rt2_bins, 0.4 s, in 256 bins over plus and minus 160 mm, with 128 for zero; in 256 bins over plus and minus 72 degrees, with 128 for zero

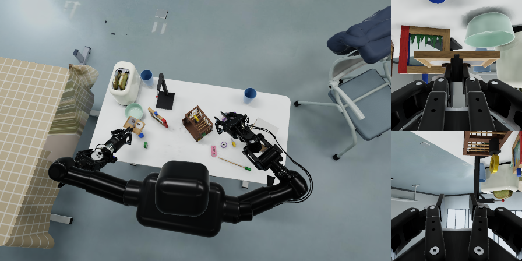R 434 -121 290, 61 59 -53, -72 70 -4, 38. L 338 367 134, 80 -30 -51, 35 94 0, 16. Camera 10 -71 1444, 28 5 -96, 14 -99 -1

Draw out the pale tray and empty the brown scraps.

0 128 128 128 128 128 128 144 163 164 105 127 127 135 249
